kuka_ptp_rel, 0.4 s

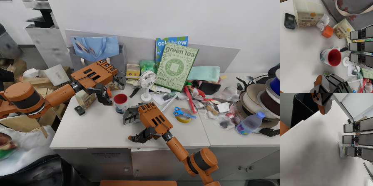R joints 92 -98 -103 -83 -63 -29 83, 408 37 46, -27 52 -81, -94 4 34, 67, tips -132 -48 136, -169 -123 131, -145 -151 130, -124 -178 112. L joints -156 -47 -9 114 19 -29 96, 533 146 171, -11 3 -99, 99 11 -10, 92, tips -133 47 138, -184 152 124, -159 181 123, -132 205 111. Torso joints 615. Base. Head 0 46. Camera 85 1 664, 69 0 -72, 1 -100 1

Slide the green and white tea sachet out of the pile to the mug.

R: PTP_REL {A1 -0.11, A2 1.41, A3 -3.10, A4 -2.11, A5 1.57, A6 3.73, A7 0.55}
R: GRIP(65.9)
L: GRIP(92.1)
